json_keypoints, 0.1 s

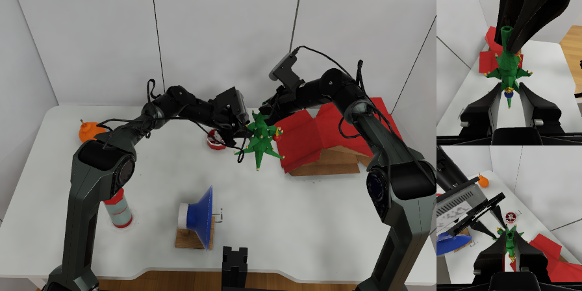R 447 -99 268, 39 58 -71, 83 -56 0, 13. L 436 -53 200, 15 -80 -58, -98 -19 0, 35. Camera -235 9 980, 62 1 -79, 2 -100 0
{"right": {"points": [399.7, -168.7, 353.2, 433.4, -89.7, 267.7, 460.8, -108.4, 267.6]}, "left": {"points": [418.1, 42.8, 269.6, 409.7, -58.1, 199.7, 463.3, -47.8, 199.7]}}

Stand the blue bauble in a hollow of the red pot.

{"right": {"points": [399.8, -168.7, 353.1, 438.9, -93.4, 267.7, 455.4, -104.7, 267.6]}, "left": {"points": [419.8, 44.1, 270.1, 415.7, -56.7, 200.9, 462.6, -47.3, 201.0]}}
